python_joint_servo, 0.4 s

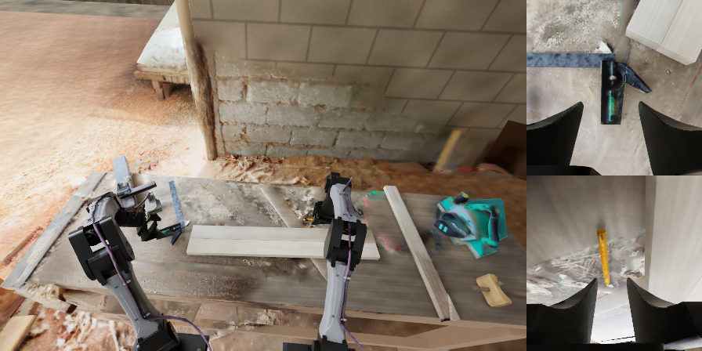R joints -7 148 135 -78 0 92, 491 -249 23, -3 1 -100, -99 14 3, 39. L joints 38 128 100 -72 49 103, 380 392 63, 38 -67 -64, -87 -49 0, 74. Camera -48 -34 894, 67 3 -75, 7 -100 3
right.servo_j([-0.115, 2.590, 2.353, -1.364, -0.005, 1.597])
right.gripper.move(0.039)
left.servo_j([0.668, 2.237, 1.746, -1.254, 0.861, 1.804])
left.gripper.move(0.074)

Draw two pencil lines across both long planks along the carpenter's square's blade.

right.servo_j([-0.114, 2.601, 2.296, -1.307, -0.004, 1.600])
right.gripper.move(0.040)
